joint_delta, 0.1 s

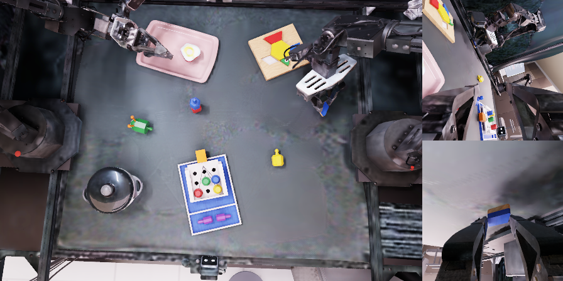R joints -40 4 37 9 74 9, 105 -286 55, -38 -24 -89, 59 -80 -3, 25. L joints 64 25 39 -96 86 84, 199 126 126, -34 -94 0, -31 12 94, 37. Camera -104 4 708, 15 1 -99, 4 -100 0

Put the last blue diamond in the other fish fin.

R535501449462514440490 L500500500500500500501
